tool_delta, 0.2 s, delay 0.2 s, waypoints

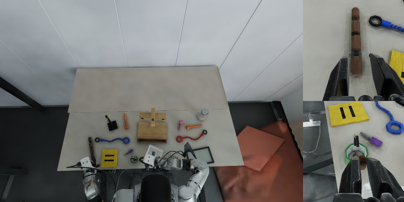R -54 1029 110, -84 51 20, 23 0 97, 9. L -364 1052 127, -26 57 78, 95 -1 32, 22. Camera 1104, 1 90 44, 100 -1 0

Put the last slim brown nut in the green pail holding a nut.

R495494525500500500495 L500500501500500500499
